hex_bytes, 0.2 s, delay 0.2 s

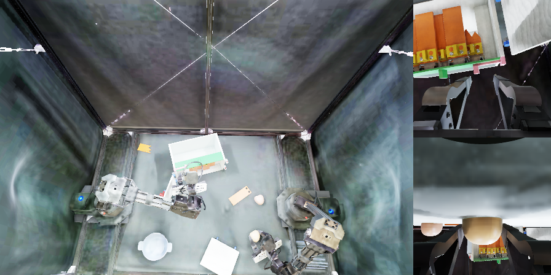R 258 1222 96, -43 50 75, -87 0 -50, 45. L -83 1053 350, -24 44 87, -97 -16 -19, 32. Camera 1242, 1 89 46, 100 -2 0

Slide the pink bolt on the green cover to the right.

8008008008008008005E98177F67FB8107E57F579F
